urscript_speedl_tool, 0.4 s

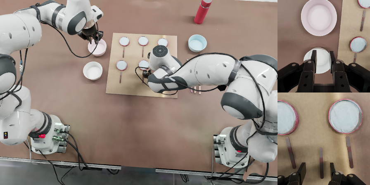R 97 1165 466, 0 100 0, 98 0 -19, 50. L -249 1004 634, 0 100 0, 100 0 -5, 24. Camera 1206, 1 95 32, 100 -1 0

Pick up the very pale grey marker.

speedl(in_tool([0.069, 0.089, -0.095, 0.02, 0.02, -0.36]), a=5) # right
rq_move(110) # right
speedl(in_tool([0.000, 0.000, 0.000, 0.00, 0.00, 0.00]), a=5) # left
rq_move(184) # left
